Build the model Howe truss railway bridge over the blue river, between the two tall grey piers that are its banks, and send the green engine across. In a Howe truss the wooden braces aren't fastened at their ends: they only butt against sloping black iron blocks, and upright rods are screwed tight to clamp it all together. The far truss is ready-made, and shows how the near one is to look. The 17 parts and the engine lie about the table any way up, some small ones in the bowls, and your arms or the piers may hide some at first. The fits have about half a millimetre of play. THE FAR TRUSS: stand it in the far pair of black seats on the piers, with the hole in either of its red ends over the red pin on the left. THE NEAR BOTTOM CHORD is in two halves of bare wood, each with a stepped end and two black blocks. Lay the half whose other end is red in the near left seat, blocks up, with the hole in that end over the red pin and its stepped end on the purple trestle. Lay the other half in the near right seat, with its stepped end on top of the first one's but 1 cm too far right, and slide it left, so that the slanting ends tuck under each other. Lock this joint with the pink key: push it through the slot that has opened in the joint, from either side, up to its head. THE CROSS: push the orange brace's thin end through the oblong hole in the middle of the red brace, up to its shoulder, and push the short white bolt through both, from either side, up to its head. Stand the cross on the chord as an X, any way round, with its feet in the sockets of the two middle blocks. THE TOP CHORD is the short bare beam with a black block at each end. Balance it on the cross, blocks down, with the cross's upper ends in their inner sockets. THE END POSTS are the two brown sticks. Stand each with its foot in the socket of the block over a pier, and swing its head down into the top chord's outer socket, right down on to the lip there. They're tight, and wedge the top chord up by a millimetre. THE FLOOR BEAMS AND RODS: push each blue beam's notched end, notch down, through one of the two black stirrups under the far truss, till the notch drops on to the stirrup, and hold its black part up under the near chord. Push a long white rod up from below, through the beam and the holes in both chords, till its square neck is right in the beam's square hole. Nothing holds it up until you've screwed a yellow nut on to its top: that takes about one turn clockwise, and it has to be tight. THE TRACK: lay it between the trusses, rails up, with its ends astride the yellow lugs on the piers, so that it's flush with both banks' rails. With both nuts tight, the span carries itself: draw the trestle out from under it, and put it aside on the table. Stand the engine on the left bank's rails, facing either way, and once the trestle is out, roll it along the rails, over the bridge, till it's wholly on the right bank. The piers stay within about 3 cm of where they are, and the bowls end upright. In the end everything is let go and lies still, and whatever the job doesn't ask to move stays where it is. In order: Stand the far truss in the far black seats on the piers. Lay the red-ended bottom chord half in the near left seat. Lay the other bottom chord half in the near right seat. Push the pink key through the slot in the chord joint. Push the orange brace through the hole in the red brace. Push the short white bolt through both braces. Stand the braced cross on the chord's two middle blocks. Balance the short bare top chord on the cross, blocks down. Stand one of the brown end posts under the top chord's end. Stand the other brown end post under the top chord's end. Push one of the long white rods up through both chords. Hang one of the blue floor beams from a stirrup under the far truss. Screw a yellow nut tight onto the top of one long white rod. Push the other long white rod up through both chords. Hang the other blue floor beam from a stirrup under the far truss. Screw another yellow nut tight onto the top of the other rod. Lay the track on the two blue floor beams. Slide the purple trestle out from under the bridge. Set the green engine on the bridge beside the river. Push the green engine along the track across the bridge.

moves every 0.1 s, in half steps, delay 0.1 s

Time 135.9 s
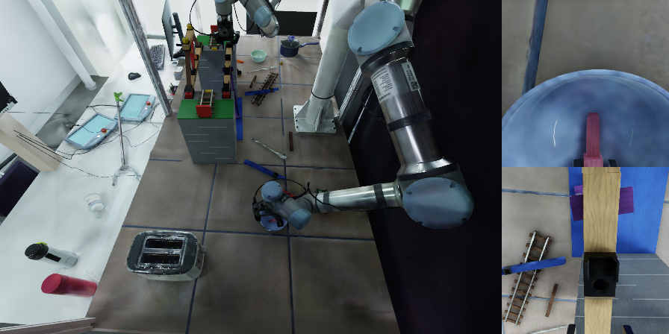C555 R470653557499594535400500498044 L536750346520598505484499599027

L500498500500500500473
hold
L500498500500500500483
L500498500500500500483
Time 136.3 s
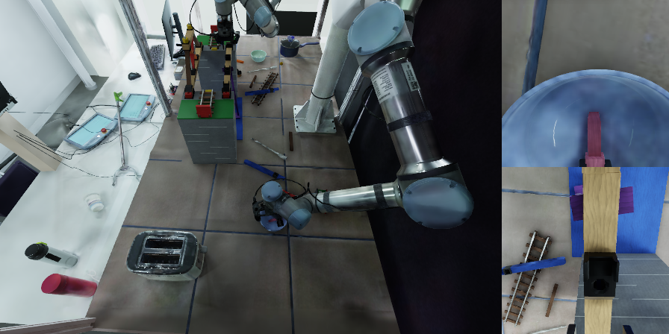C555 R470653557499594535400500498044 L536750346520598504484499599017

L500498500500500500483
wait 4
L500490500
L500480500
L498468500500500496490
L496460500500500492490
L496466500500500492490
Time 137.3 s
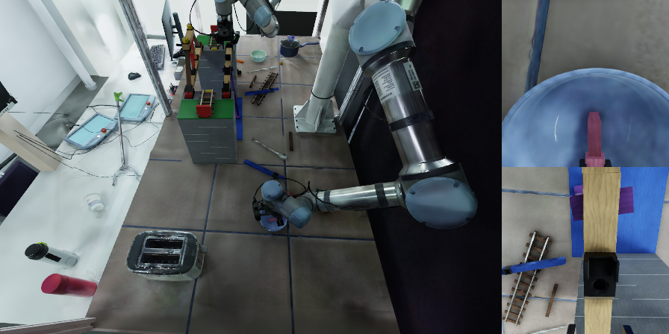C555 R470653557499594535400500498044 L536748346521598504484499599017

L496464500499500488490
L494462500499500486490
L492462502499500484490
L490458503499500482490
